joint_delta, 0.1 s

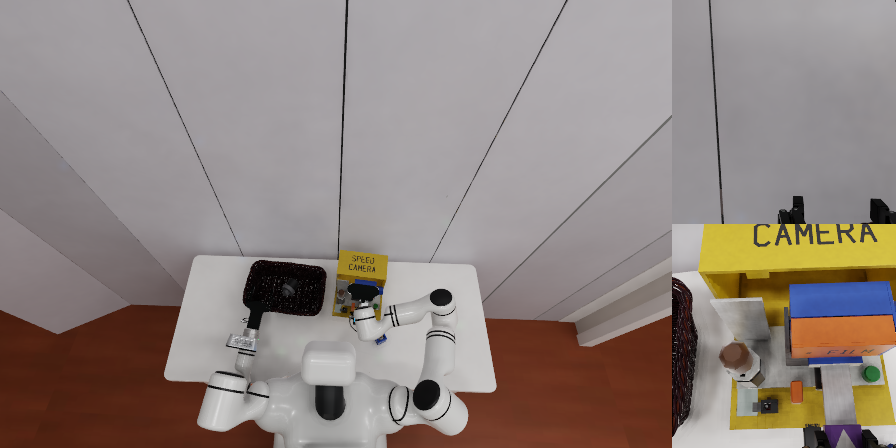R joints 71 92 25 105 49 -79 -71, 321 -100 122, 34 -4 -94, -10 -99 0, 30. L joints -10 -119 -11 -11 100 92 3, 389 265 152, 97 -14 19, -12 -98 -14, 62. Camera -96 -8 1435, 52 1 -85, 4 -100 1

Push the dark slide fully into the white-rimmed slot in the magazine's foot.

R503496503486506508486470
